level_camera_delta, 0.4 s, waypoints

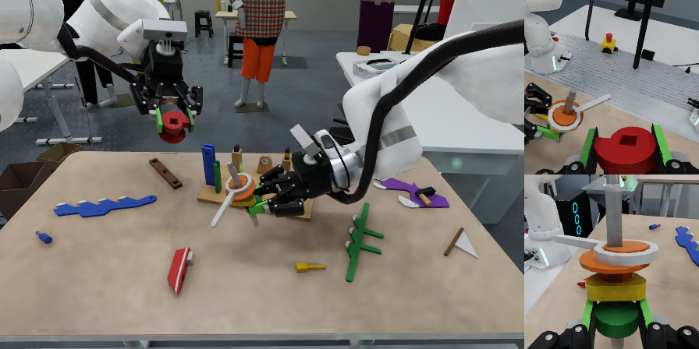R -11 410 443, -93 24 -27, -28 -2 96, 40. L -156 261 491, 32 39 -86, -89 -18 -41, 52. Camera 557, 1 61 80, 100 -2 0

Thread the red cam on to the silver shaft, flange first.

R500500500500500500460 L536488470490502478460
